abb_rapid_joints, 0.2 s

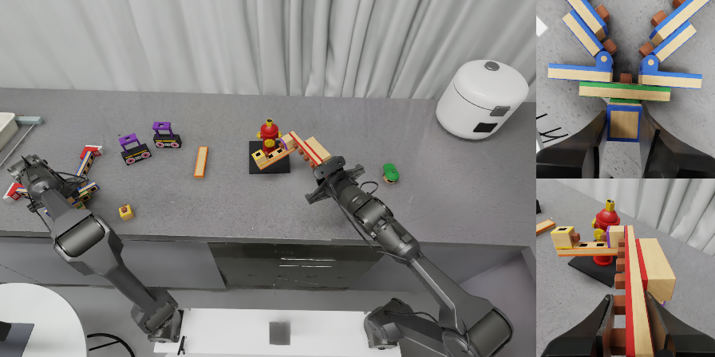R joints 33 65 -57 -23 25 11, 325 -120 201, 82 35 -46, 48 -85 22, 27. L joints 49 108 -98 -4 70 6, 293 608 62, 18 17 -97, 69 -72 1, 30. Camera -145 11 870, 55 1 -83, 3 -100 0
T_ROB_R: MoveAbsJ [33.2,64.8,-56.6,-22.7,24.9,11.3], vmax, fine, tool0;
T_ROB_R: g_MoveTo 26.6;
T_ROB_L: MoveAbsJ [48.7,108.0,-97.5,-4.0,70.1,6.2], vmax, fine, tool0;
T_ROB_L: g_MoveTo 30.3;

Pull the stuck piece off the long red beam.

T_ROB_R: g_MoveTo 0.0;
T_ROB_L: MoveAbsJ [48.7,108.4,-97.4,-4.0,70.0,6.2], vmax, fine, tool0;
T_ROB_L: g_MoveTo 0.0;
